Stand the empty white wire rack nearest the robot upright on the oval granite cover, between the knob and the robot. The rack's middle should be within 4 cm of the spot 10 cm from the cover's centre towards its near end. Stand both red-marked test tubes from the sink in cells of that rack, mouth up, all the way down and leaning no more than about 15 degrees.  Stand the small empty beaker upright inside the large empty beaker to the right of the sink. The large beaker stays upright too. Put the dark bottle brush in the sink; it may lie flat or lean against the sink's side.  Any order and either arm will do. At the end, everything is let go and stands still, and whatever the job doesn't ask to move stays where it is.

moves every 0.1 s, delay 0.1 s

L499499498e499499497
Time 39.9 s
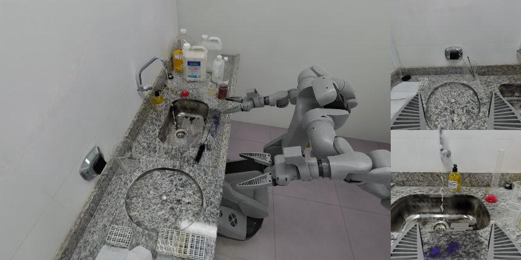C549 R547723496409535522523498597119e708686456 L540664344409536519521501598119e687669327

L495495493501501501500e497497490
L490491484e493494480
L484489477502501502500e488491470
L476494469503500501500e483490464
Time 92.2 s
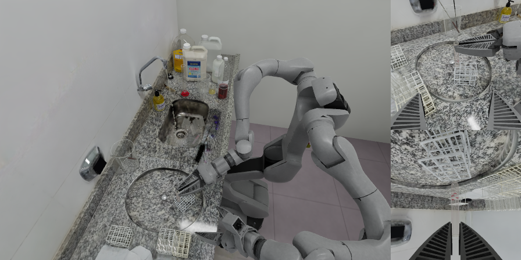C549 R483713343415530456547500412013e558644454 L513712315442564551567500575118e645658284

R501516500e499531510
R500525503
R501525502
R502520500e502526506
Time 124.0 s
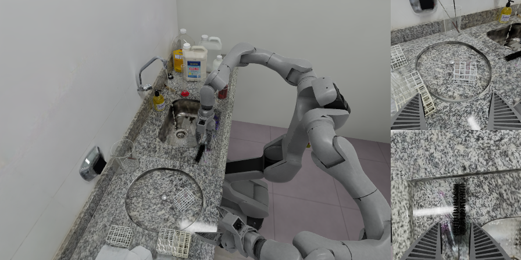C549 R513736427495598481405501531050e564647500 L513712315442564551567500575118e645658284

R496498502
R498499501
hold
hold
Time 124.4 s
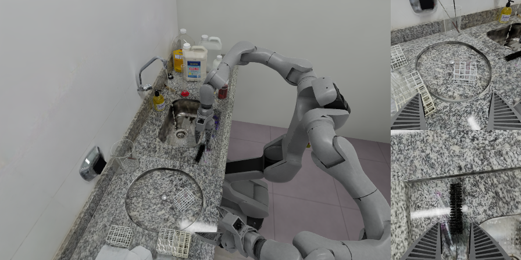C549 R512735427494598481405500532050e565646501 L513712315442564551567500575118e645658284

R499510500
R498519500500499501500
R500517499
R499514498e500494501
R499514498500499500500e500491500
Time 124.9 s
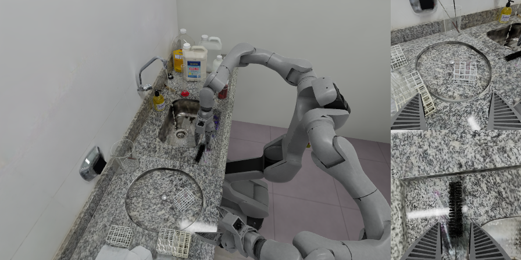C549 R512741427494598481405501532050e565648501 L513712315442564551567500575118e645658284

R494504497
R496503498
R498505499
R498506499e500493499
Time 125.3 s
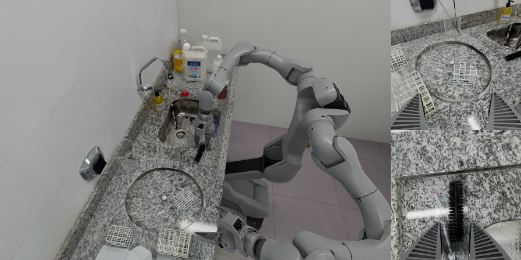C549 R511744426494598481405500531050e565646501 L513712315442564551567500575118e645658284

R498507499e500491499
R495502497
R497503498
R499504499
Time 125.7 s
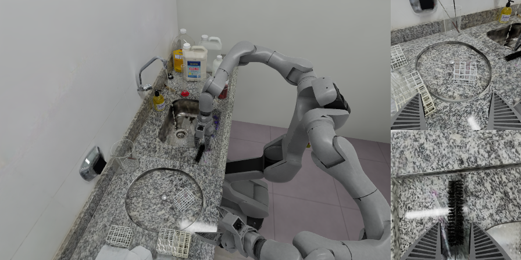C549 R511746426494598481405500531050e564645500 L513712315442564551567500575118e645658284

R500505499
R500506499e500494499
R500505499e500492499
R496498498499500501495
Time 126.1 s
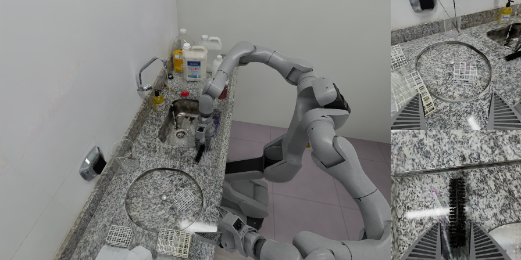C549 R512749426495598481405501531050e564644500 L513712315442564551567500575118e645658284

R497498499500500501495
R499500500500500500492
R499500500500500500492
R500500501500500500492
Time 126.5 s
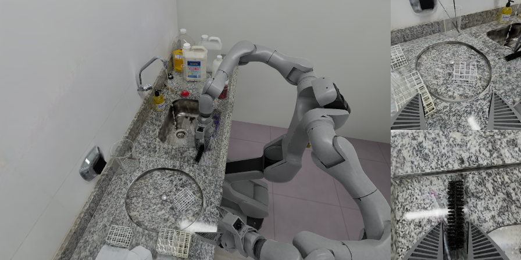C549 R511749426494598480405500531040e564643500 L513712315442564551567500575118e645658284

R499499500500500500492
R499500500500500500492
R500500500500500500492
R500500500500500500492
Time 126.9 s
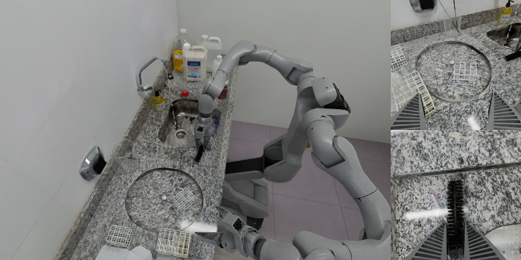C549 R511748426494598480405500531027e564643500 L513712315442564551567500575118e645658284

R500500500500500500492
R500500500500500500492
R500500500500500500492
R500500500500500500495
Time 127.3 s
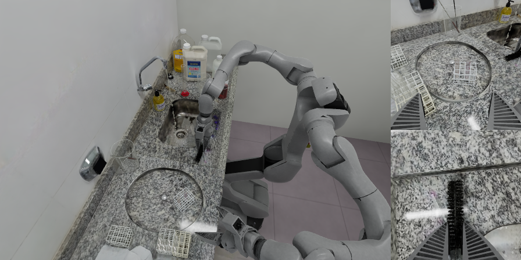C549 R511748426494598480405500531021e564643500 L513712315442564551567500575118e645658284

R500500500500500500495
R500500500500500500506
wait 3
R498485504500498501500
R496469507500497501500
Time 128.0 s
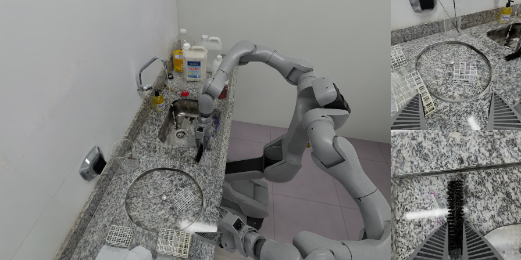C549 R511748426494598480405500531021e564642500 L513712315442564551567500575118e645658284

R489473519500493502500
R484486529500490504500
R489493521499493503500
R489495520499492503500
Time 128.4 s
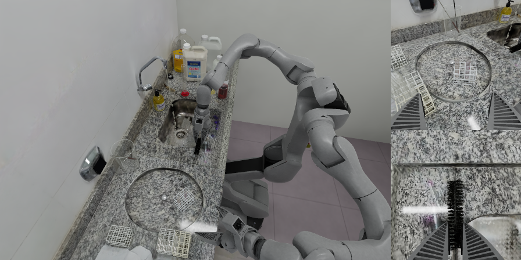C549 R507741433493598480402498522021e567636504 L513712315442564551567500575118e645658284

R486498528500489503500
R488497523499492502500
R486496523499492503500
R484498529500489503500
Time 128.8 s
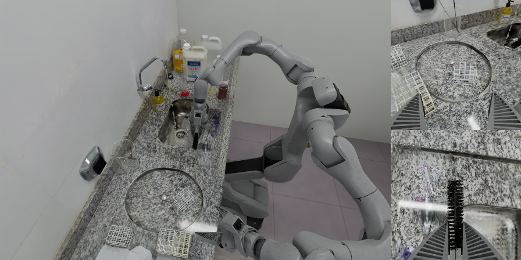C549 R502740443492597479400494508021e571635511 L513712315442564551567500575118e645658284

R488497522499492502500
R488498521499492503500e508509511
R486501528500490503500e509513512
R492503519499494501500
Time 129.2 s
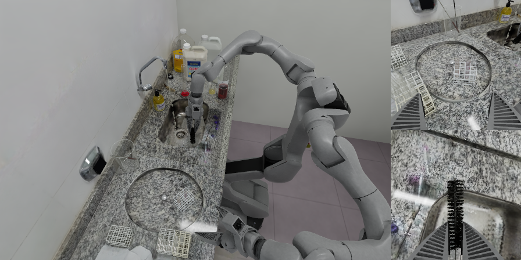C549 R496739454491597478401489493021e575637515 L513712315442564551567500575118e645658284

R492509516499493502500
R489514522499489503500
R491526521499490502500
R493533514500491502500
